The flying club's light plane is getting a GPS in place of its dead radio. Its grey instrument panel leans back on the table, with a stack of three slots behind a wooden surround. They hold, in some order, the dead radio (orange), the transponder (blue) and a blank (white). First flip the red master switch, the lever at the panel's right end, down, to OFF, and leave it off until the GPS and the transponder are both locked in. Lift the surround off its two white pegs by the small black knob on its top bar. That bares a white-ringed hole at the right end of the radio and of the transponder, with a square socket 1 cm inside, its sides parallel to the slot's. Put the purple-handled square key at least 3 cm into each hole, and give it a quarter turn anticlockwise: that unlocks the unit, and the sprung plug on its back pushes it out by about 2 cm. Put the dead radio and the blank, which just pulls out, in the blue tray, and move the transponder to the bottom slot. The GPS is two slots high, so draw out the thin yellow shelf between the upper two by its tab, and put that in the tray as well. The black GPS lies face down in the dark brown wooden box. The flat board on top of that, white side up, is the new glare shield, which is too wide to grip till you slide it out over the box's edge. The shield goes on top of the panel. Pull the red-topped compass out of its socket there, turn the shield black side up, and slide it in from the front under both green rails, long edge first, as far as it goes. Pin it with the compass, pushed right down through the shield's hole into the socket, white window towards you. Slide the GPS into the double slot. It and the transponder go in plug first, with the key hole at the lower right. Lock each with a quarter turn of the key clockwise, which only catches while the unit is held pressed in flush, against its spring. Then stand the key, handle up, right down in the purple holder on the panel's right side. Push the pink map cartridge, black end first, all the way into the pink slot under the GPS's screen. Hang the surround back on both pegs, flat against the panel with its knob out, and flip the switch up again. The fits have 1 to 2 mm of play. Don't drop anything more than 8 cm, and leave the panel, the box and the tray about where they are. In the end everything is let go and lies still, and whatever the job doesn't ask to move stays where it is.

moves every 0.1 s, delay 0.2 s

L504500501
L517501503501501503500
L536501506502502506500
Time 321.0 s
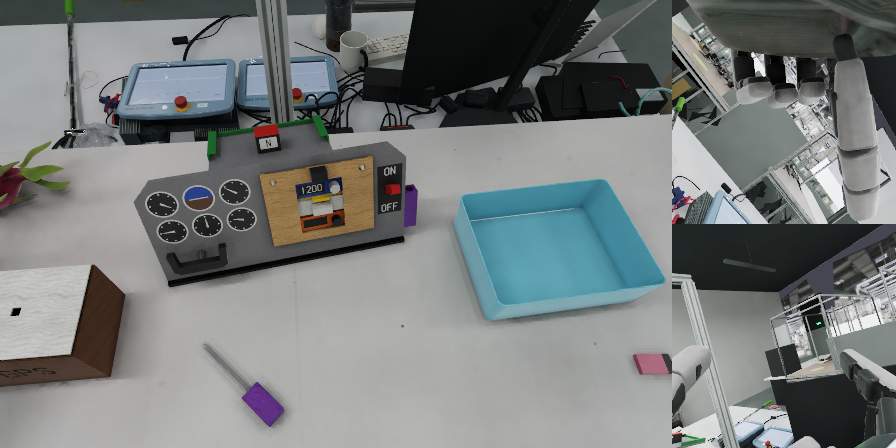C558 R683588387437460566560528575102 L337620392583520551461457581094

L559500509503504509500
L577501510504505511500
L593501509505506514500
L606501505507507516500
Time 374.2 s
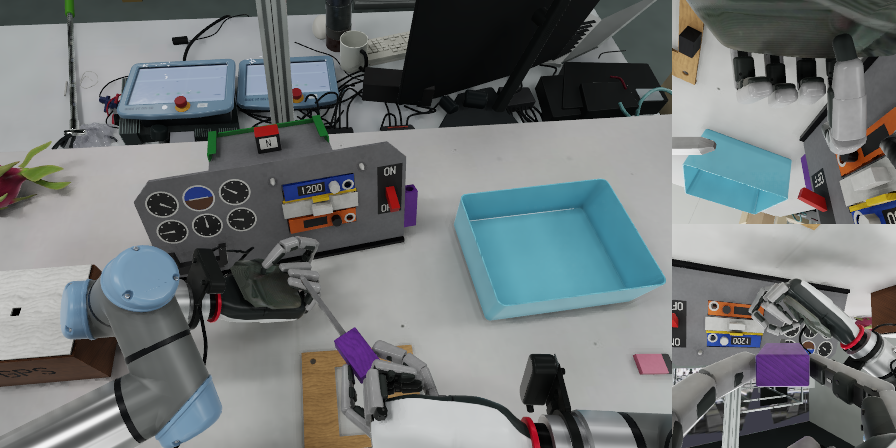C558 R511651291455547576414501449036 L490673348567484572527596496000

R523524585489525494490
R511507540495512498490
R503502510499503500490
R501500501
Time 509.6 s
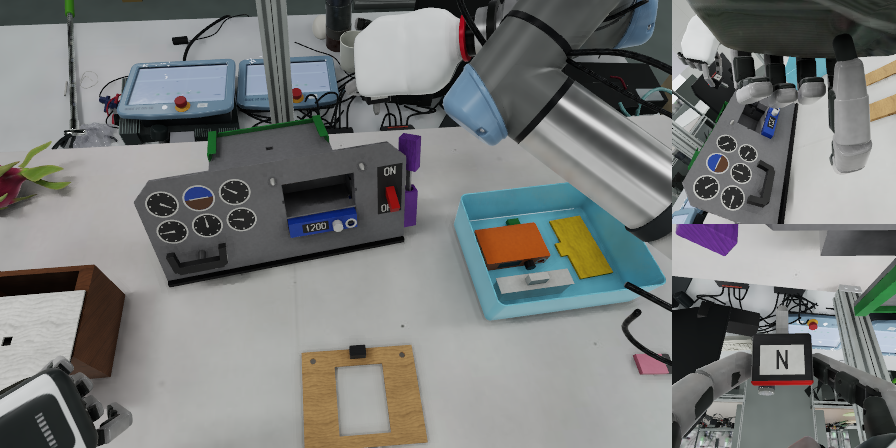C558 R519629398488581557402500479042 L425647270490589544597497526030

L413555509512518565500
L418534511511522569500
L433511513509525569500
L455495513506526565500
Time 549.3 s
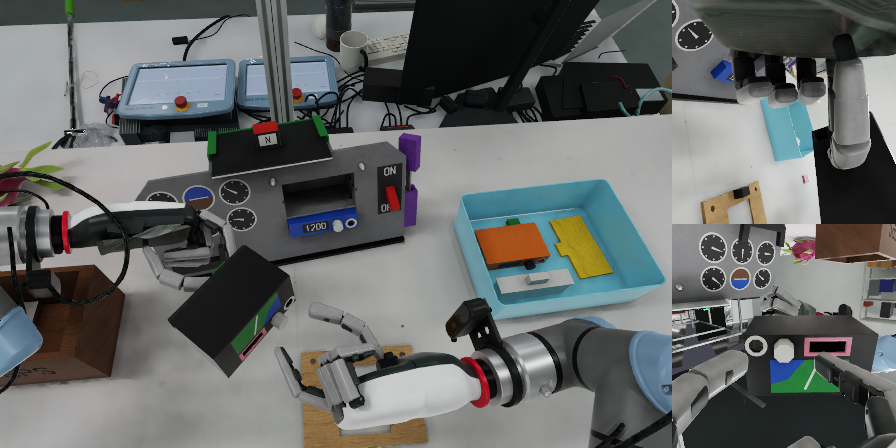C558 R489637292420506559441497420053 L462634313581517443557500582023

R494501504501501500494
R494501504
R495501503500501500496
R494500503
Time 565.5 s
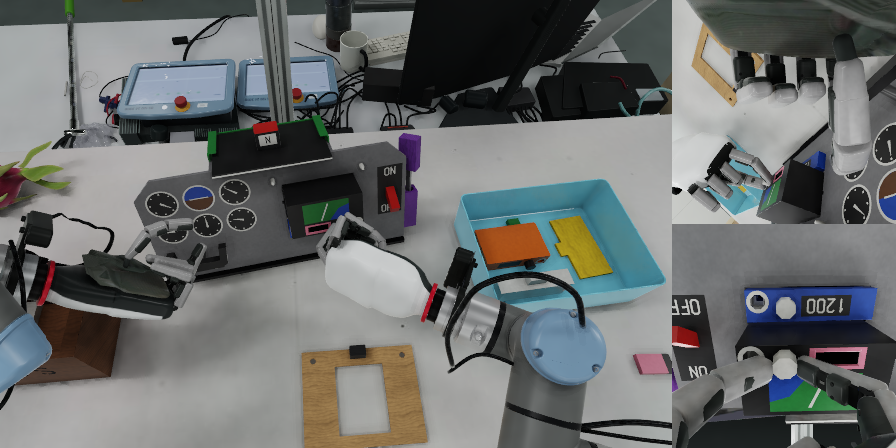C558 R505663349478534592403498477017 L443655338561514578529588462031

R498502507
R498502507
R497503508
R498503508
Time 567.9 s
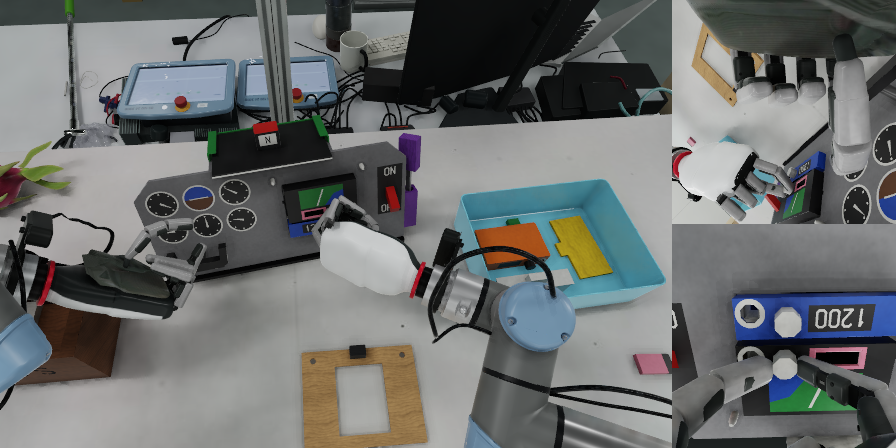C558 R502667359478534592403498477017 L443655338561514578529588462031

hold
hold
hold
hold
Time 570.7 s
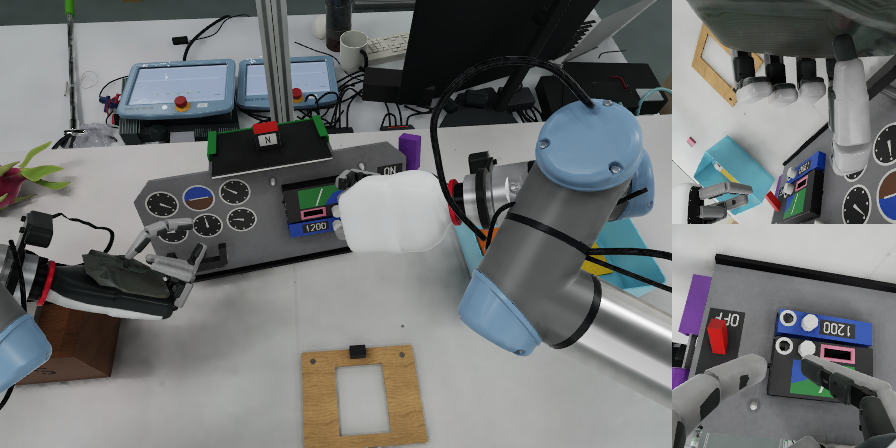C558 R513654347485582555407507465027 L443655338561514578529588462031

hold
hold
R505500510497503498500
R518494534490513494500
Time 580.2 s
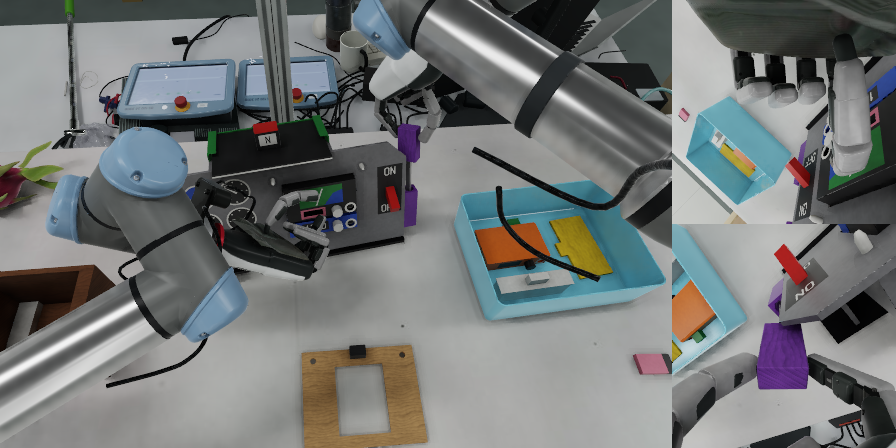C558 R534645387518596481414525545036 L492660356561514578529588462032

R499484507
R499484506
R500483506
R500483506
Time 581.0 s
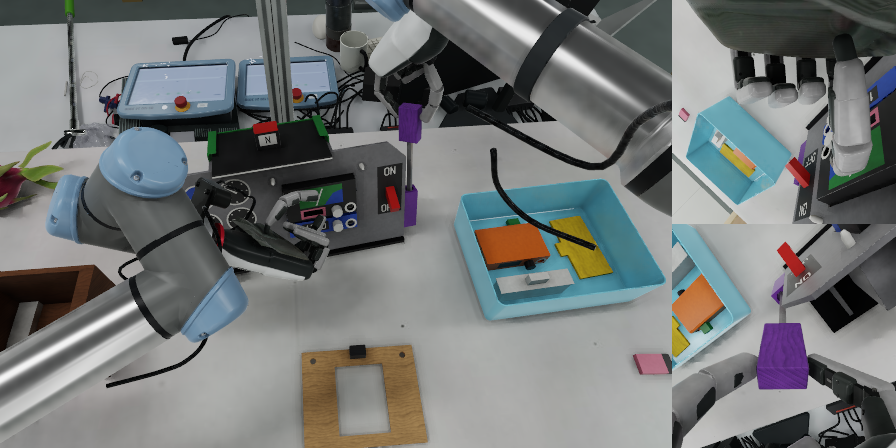C558 R534636390518596481414525545036 L492660356561514578529588462032

R499483506
R499483506
R500489505
R500494503
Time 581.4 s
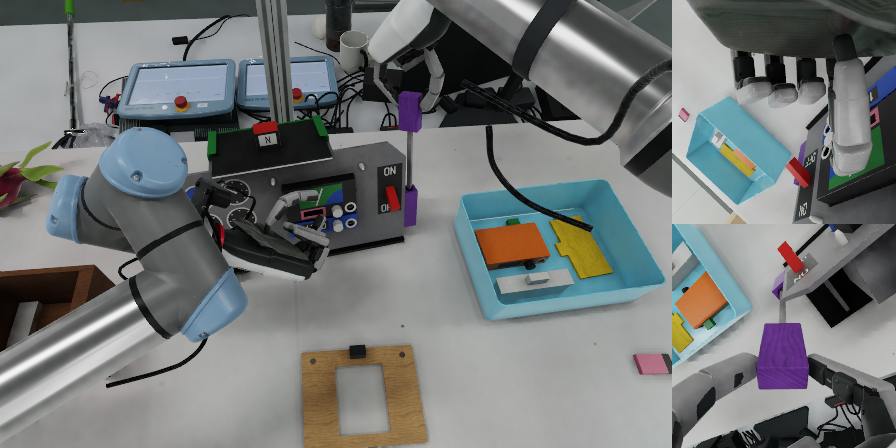C558 R533631392518596481414525545036 L492660356561514578529588462032

R501497502
R500497501
R500497501
R500498501
hold
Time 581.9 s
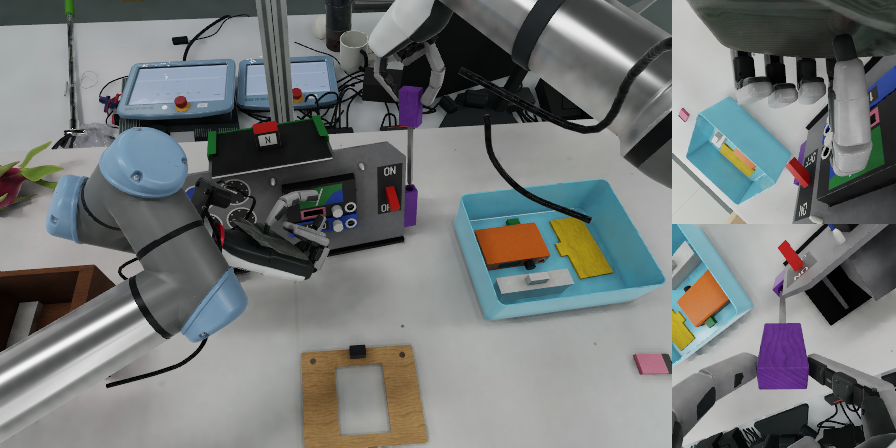C558 R533629393518596481414525545036 L492660356561514578529588462032

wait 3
R499500499501499500490
R498499496502497498490
R497500492504493497490
R495503485505489494490
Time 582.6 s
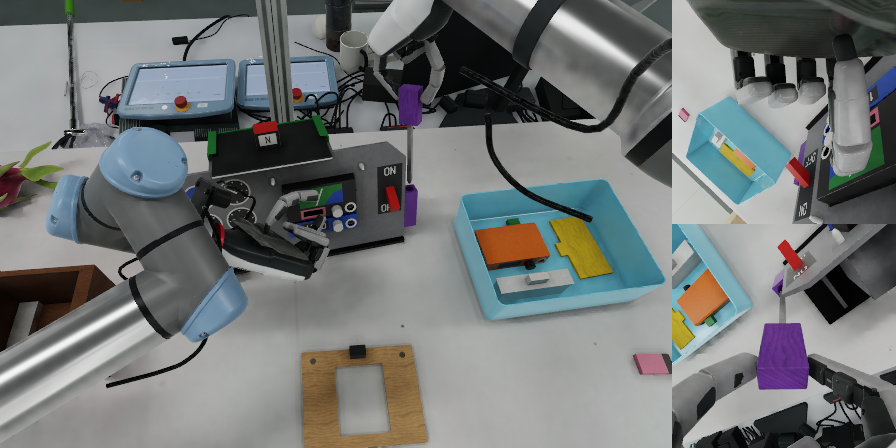C558 R533629393518597482414525544036 L492660356561514578529588462032

R492502480507485493490
R493500475509483491490
R494498472511480491490
R495496467512478490490
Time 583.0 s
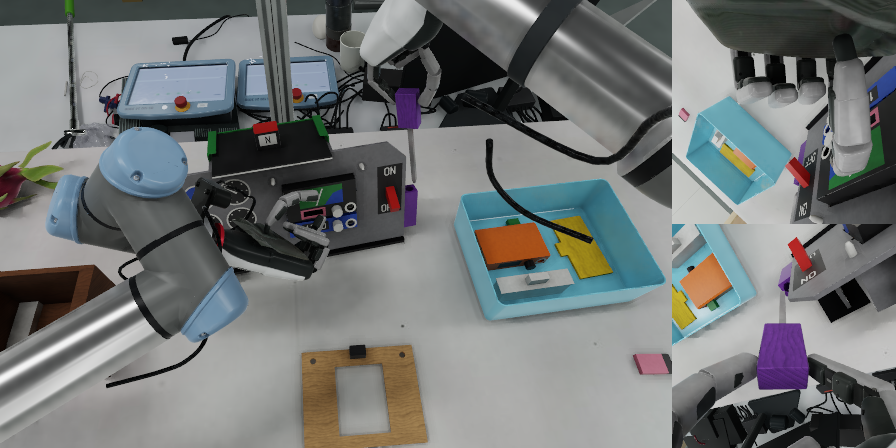C558 R531627388527596493410528534036 L492660356561514578529588462032

R497494463512476489490
R499490459513475488490
R502488456513474488490
R505486454514474488490
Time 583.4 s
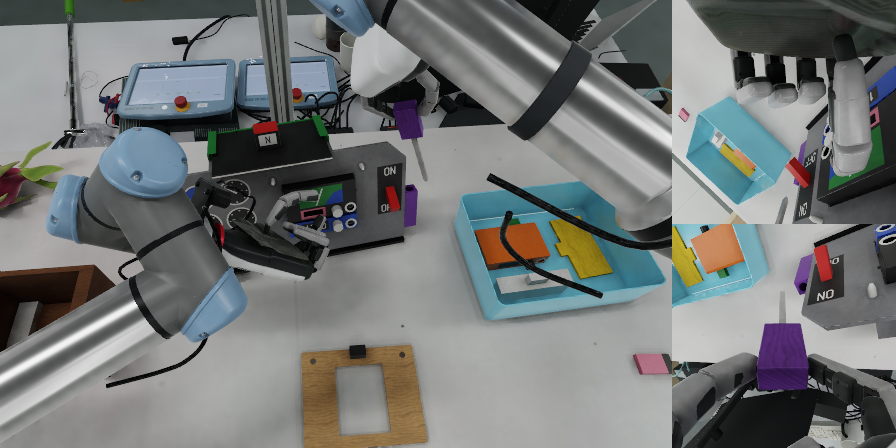C558 R529624377537591517407536513036 L492660356561514578529588462033

R508484453513474489490
R510483453513475489490
R512483454512476490490
R513484456512478491490
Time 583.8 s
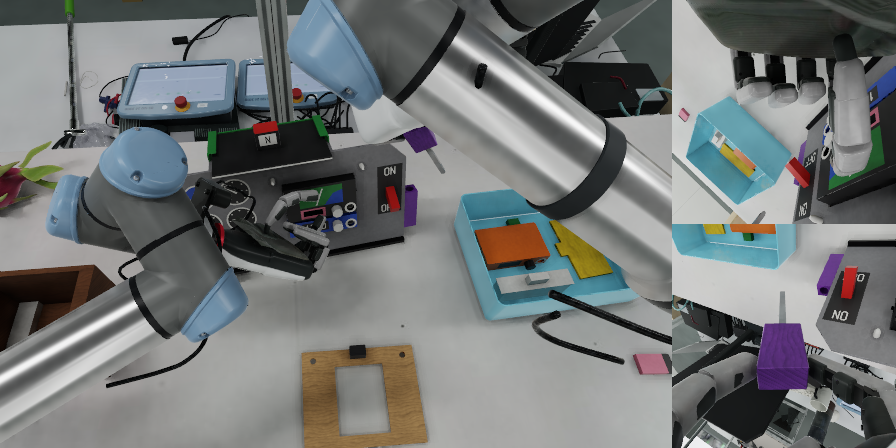C558 R531618361539580545413548491036 L492660356561514578529588462033

R514484460510480492490
R513486464509483493490
R512489470507486494490
R509493477505489496490
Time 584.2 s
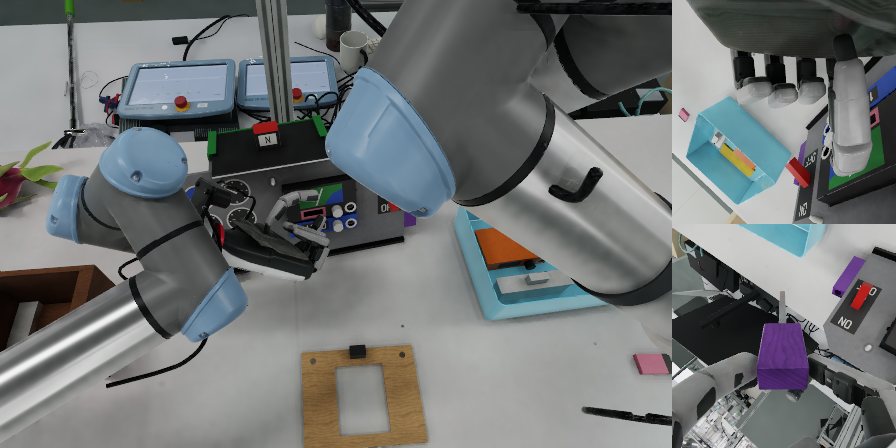C558 R536611346532568566423560476036 L492660356561514578529588462033

R507497486503493497490
R503500493501497499490
R501502497
R500502498
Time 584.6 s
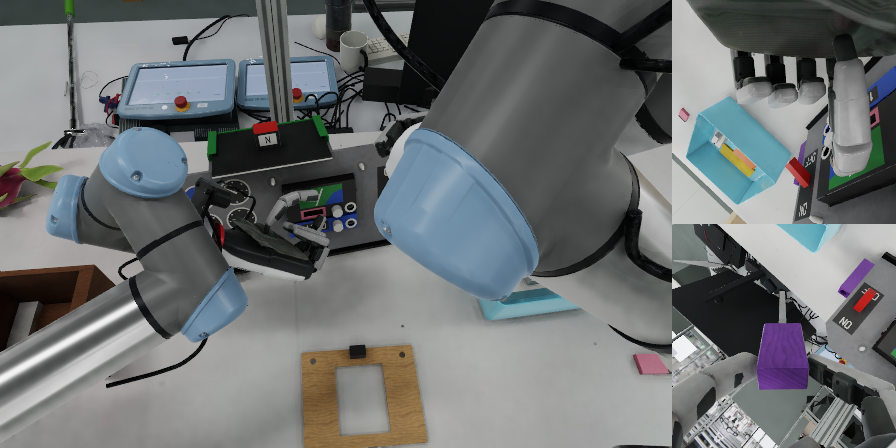C558 R538607339526562574429565471036 L492660356561514578529588462033

R500502499
R500502499
R501502499
hold
hold
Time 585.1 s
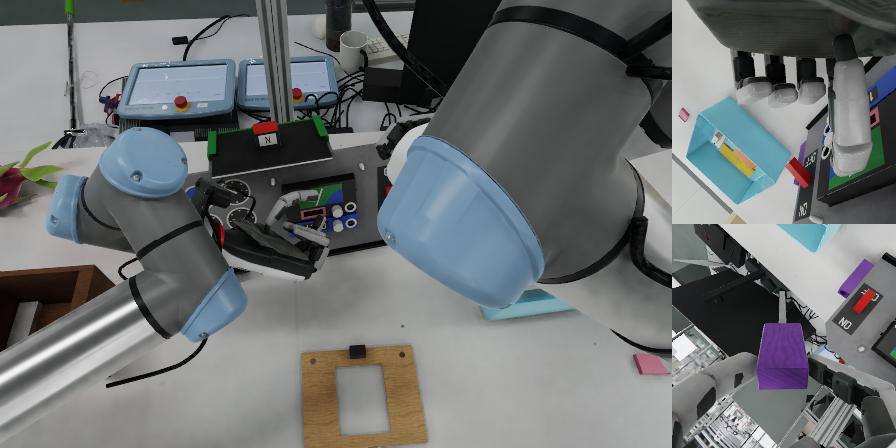C558 R539607338526562574430565471036 L492660356561514578529588462033

hold
R499502500501499499490
R497507501502496497490
R494516501504491495490
R491525501506486492490
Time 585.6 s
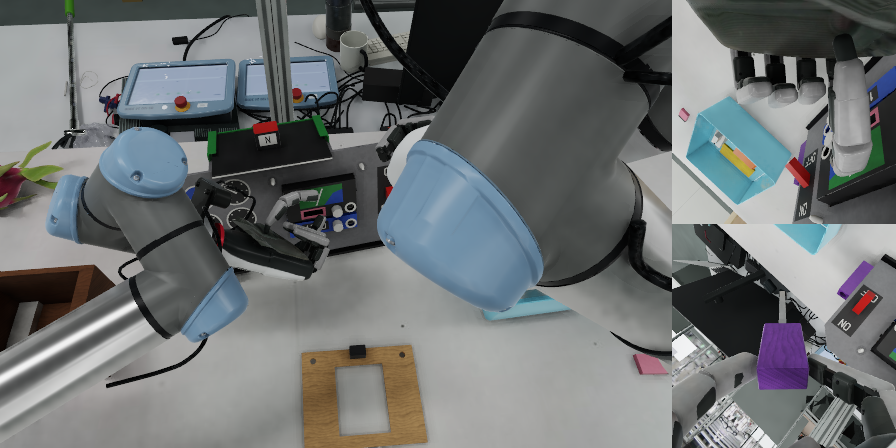C558 R539608338526562574430565470036 L492660356561514578529588462033

R488532499508481490490
R484537497509477488490
R482542493509474487490
R478544488510473486490
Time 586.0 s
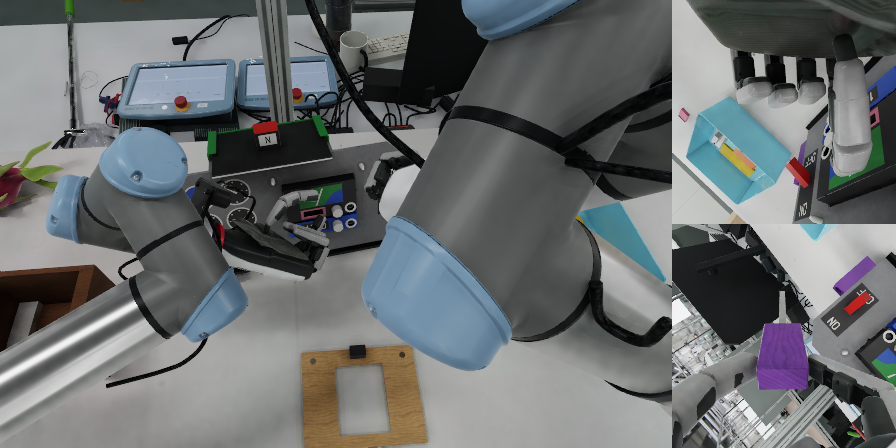C558 R535617338517553583443574464036 L492660356561514578529588462033

R477546483510471486490
R476546478510471487490
R477544475509471487490
R478541472508473488490
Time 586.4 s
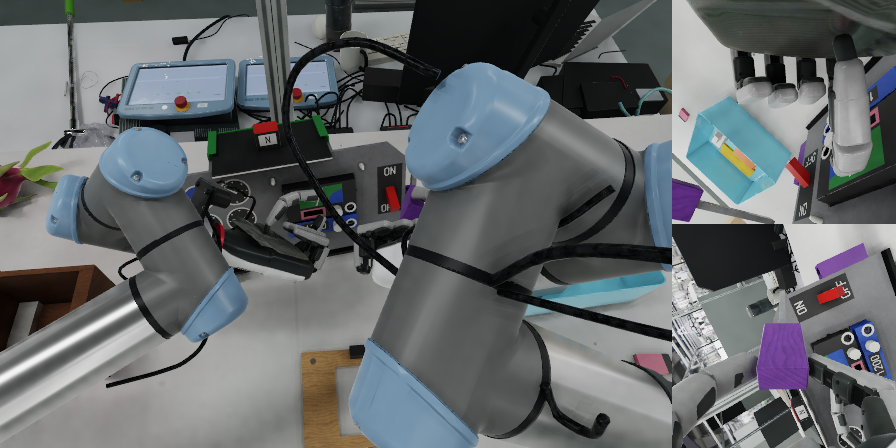C558 R527633333495541591470586459036 L492660356561514578529588462033

R480536472507475489490
R485532474506479492490
R489524478504484494490
R493515486503490496490
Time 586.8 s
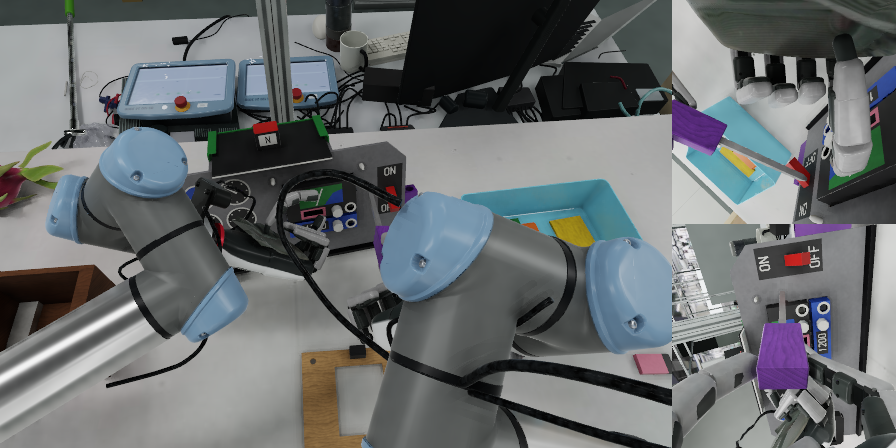C558 R519647323470535589496593463036 L492660356561514578529588462033

R496505494501495498490
R500502499
hold
hold
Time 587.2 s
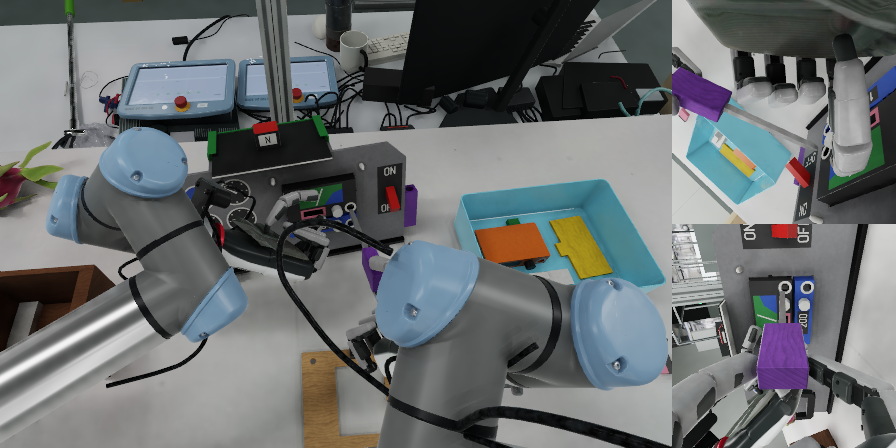C558 R517652318461533586505594466036 L492660356561514578529588462033

hold
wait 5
L500500502500500500486
L501501504500500500486
L501502507500500500480
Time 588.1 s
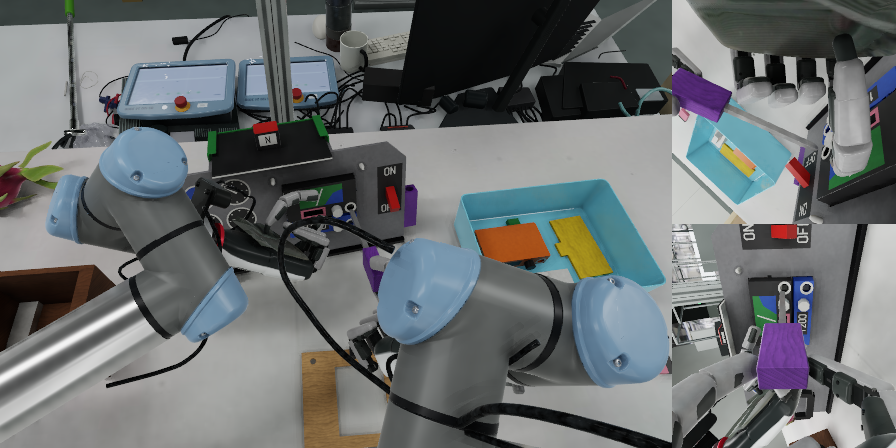C558 R517652319461533586505594466036 L492660356561514578529588462033

L502500509500500499488
L501500510500500499490
L501500510
L500499508
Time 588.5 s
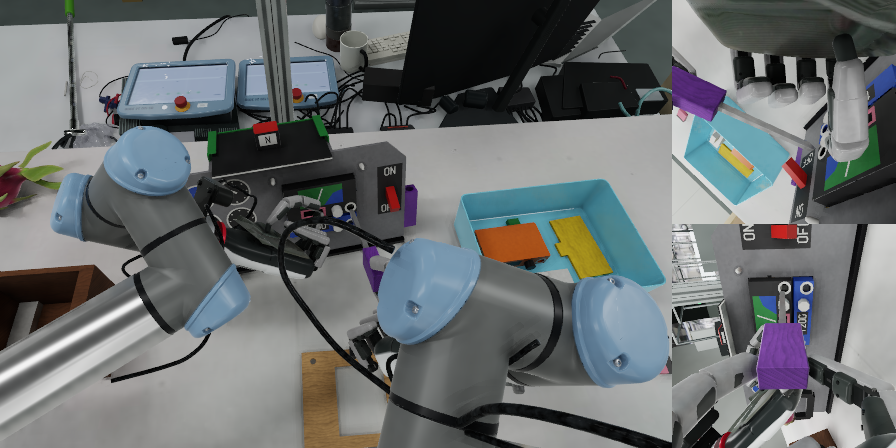C558 R517652319461533586505594466036 L492662358561514578529588462003

L500498507
L500498507
L500499508
L500499507
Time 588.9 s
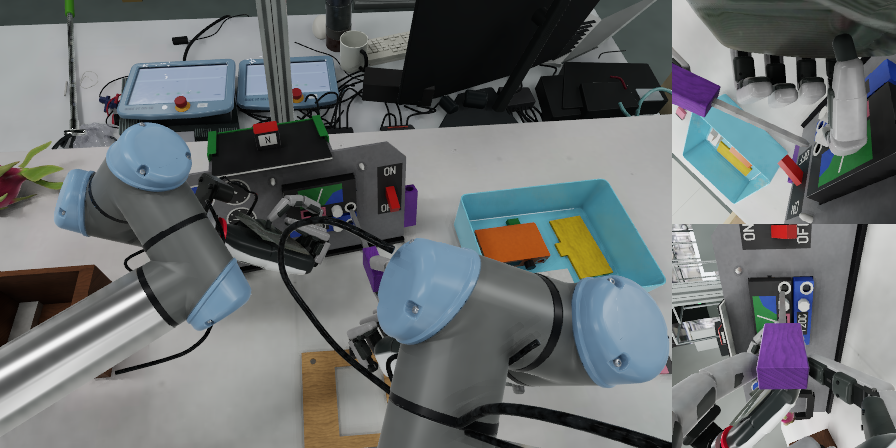C558 R517652319461533586505594466036 L492662360561514578529588462000

L500499506
L500498506
L500498507
L500498507
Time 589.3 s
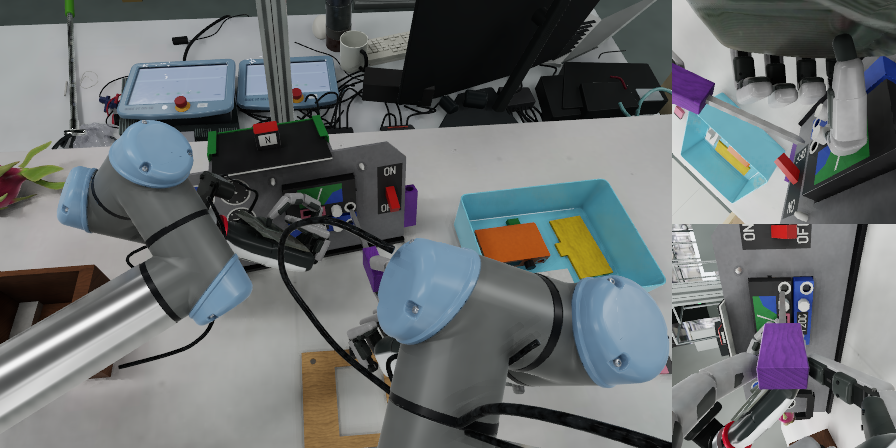C558 R517652319461533586505594466036 L492663361561514578529588462000

L500498506
L500498506
L500498505
L500498505
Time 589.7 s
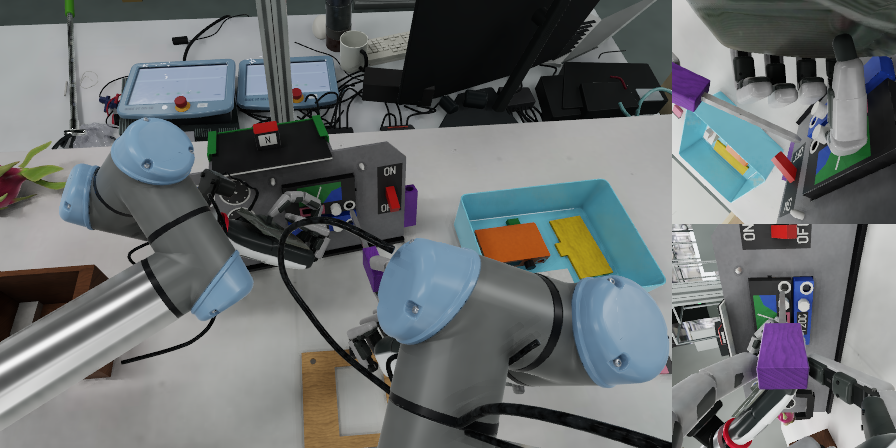C558 R517652319461533586505594466036 L492663362561514578529588461000

L500498505
L500498506
L500498506
L500498506
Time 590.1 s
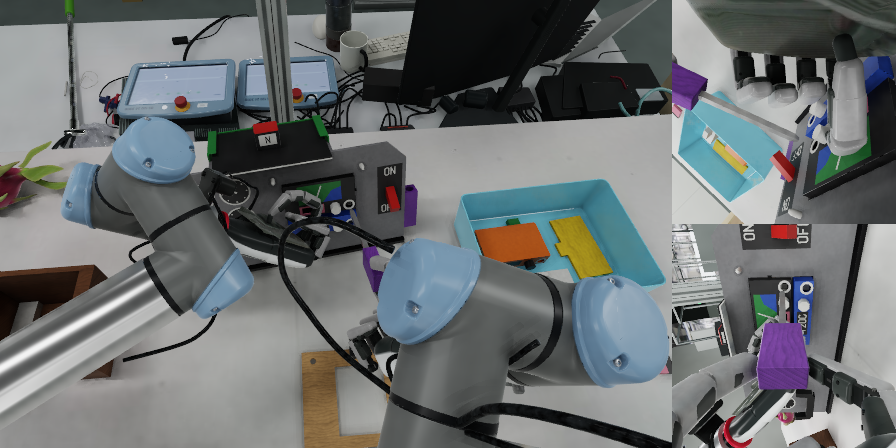C558 R517652319461533586505594466036 L492664363561514578529588462000

L500498506
L500498506
L500497505
L500497504
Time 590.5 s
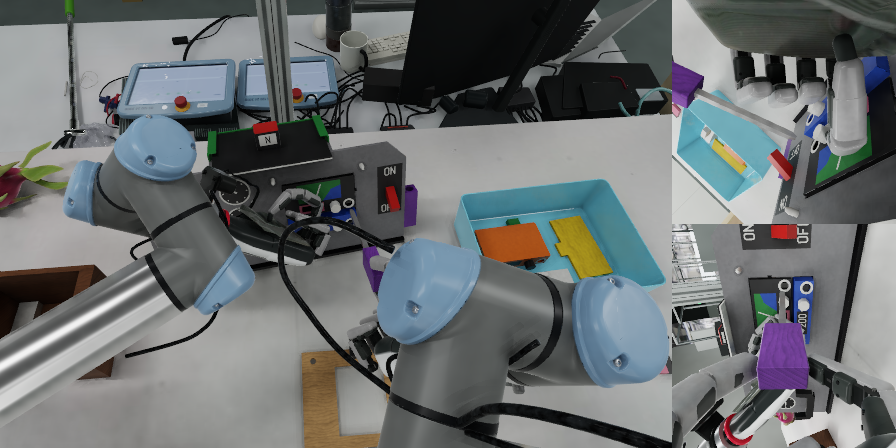C558 R517652319461533586505594466036 L492664364561514578529588461000

L500497503
L500497503
L500497503
L500498502
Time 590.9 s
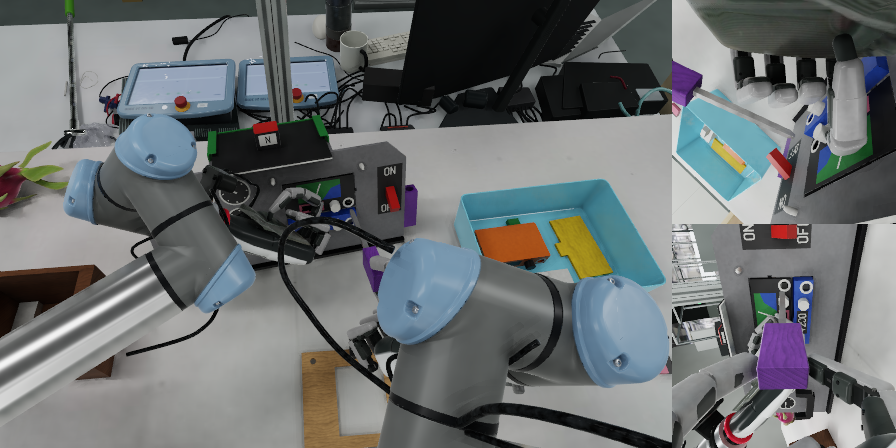C558 R517652319461533586505594466036 L492664365561514578529588461000

hold
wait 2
R498502505500501498490
R496503510499501497490
R495504512499501497490
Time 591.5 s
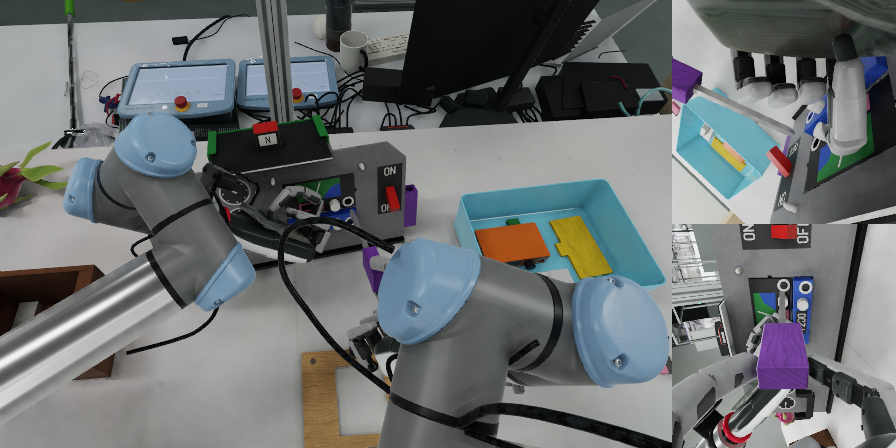C558 R517652319461533586505594466036 L492663365561514578529588462000

R495502511
R496503509
R496502509
R497503509
